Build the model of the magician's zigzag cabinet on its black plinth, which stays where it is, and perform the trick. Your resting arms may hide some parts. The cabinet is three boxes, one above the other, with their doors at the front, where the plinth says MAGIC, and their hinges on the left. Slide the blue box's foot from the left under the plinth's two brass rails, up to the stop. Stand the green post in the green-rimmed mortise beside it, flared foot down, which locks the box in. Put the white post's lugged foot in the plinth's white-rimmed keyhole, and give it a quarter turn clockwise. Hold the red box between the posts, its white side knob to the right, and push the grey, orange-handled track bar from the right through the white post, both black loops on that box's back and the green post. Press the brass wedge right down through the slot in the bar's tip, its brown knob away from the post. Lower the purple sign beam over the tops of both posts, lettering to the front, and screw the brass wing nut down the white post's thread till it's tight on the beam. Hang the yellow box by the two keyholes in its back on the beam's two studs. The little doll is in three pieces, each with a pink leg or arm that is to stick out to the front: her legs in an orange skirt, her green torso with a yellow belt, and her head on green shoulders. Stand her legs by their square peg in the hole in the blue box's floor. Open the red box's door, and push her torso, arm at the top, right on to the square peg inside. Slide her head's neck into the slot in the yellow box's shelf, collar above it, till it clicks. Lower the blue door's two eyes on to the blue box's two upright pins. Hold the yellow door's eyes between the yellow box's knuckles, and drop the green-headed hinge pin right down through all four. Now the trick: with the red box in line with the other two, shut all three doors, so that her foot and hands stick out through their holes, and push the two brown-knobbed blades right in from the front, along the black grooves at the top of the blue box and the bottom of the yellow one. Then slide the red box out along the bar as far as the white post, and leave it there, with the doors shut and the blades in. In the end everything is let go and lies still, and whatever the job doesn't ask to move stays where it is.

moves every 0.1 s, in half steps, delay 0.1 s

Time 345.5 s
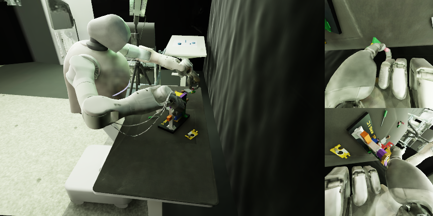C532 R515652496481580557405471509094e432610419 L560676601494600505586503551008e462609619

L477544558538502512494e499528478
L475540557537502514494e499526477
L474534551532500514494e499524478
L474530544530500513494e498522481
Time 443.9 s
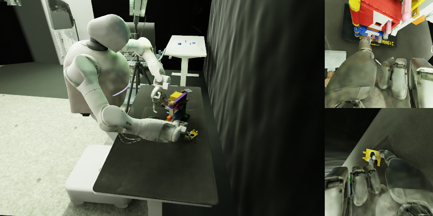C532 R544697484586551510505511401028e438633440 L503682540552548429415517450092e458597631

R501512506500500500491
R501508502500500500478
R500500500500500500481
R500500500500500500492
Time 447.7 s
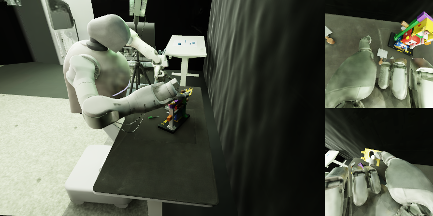C532 R536627496589504545543466417010e433610419 L513659593577540451438532429092e427583654

hold
hold
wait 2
R495502509501498502493e503500501
R483512531502490505493e509496505
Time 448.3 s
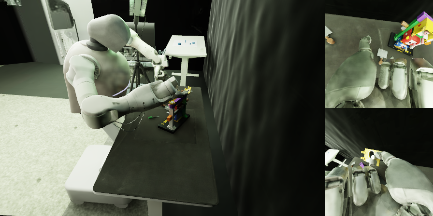C532 R535626496589504546544464418010e433609418 L513659593577540451438532429092e427583654

R466524561505480511493e517494508
R447534584505474515493e525490511
R429542597504468520493e531486515
R414546599504466524493e533482516
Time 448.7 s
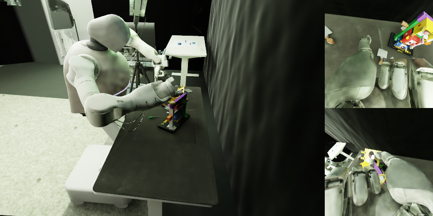C532 R525632511579510560560472425010e436607420 L513659593577540451438532429092e427583654

R403552593504466529493e534476518
R394556581503466531493e535472520
R395554564498468531493e533470521
R397554545496470530493e530468519
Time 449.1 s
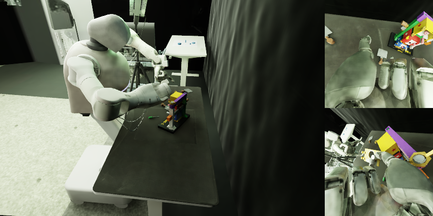C532 R503644530557525578582490443010e444602424 L513659593577540451438532429092e427583654

R405548526496476530493e528468518
R419542514492482527493e522470516
R436536504493486523493e517474514
R455524498495490518493e513480510
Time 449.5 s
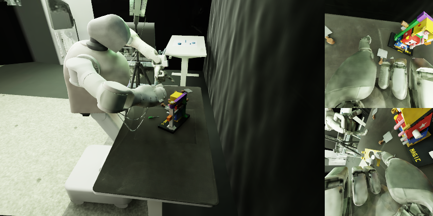C532 R484655535537538585590506458010e449596428 L513659593577540451438532429092e427583654

R474514496498494510493e507488506
R490504498e503496501
R498500501
hold
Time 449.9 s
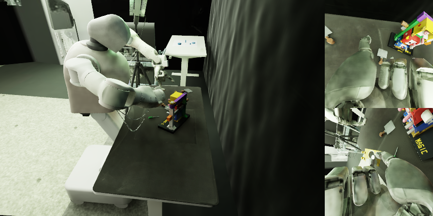C532 R479658535531542585591512461010e451594429 L513659593577540451438532429092e427583654

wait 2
R497524508498502501493e506510508
R482582530495508502493e518542527
R458640553491512504493e523576549
R433664562489512505493e521594563
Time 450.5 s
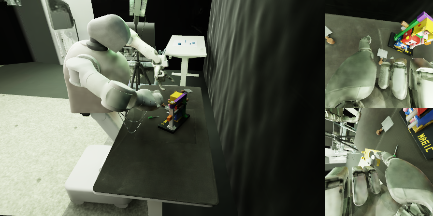C532 R476670539534545583589511457010e453599433 L513659593577540451438532429092e427583654

R425646557489512505493e509590560
R444592537493508503493e501560541
R476534515e498524516
R495506502
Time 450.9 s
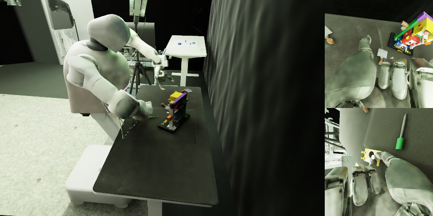C532 R464695549539551577586511450010e455615443 L513659593577540451438532429092e427583654

hold
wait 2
R503510501
R503520501498502496493
R501518502
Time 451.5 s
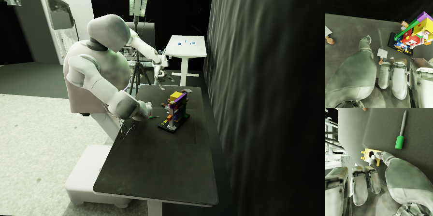C532 R464697549540551576586510449010e455616444 L513659593577540451438532429092e427583654

R500508500
hold
R500500500500500500514
R500500500500500500507
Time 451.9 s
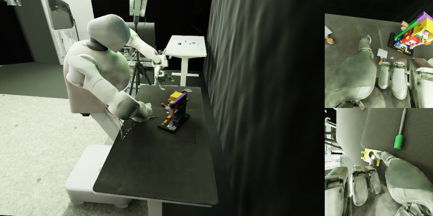C532 R465699549540551576585509449010e454617444 L513659593577540451438532429092e427583654

hold
hold
hold
hold
R499494498500500500514
